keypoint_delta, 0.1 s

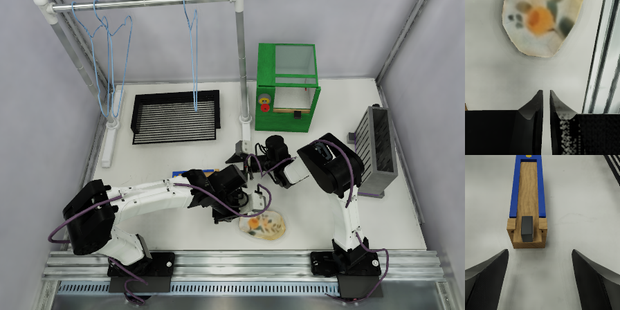R -53 932 474, -99 16 1, 1 -3 100, 72. L -45 903 299, 42 91 -4, 4 -6 -100, 8. Camera 980, -4 87 50, 100 4 0

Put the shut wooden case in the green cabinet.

R504510489505497483497505492 L519510500515495536512491520
